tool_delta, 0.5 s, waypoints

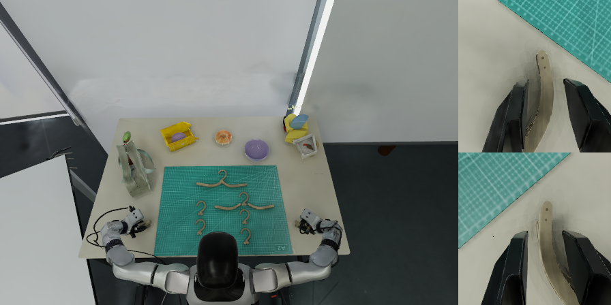R 326 1133 355, -46 82 35, 61 1 79, 28. L -384 1135 356, 47 80 36, 61 0 -79, 29. Camera 1179, 0 84 55, 100 0 0

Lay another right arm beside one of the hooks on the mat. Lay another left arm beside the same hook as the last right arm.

R500500501500500500472 L499500500500499500471
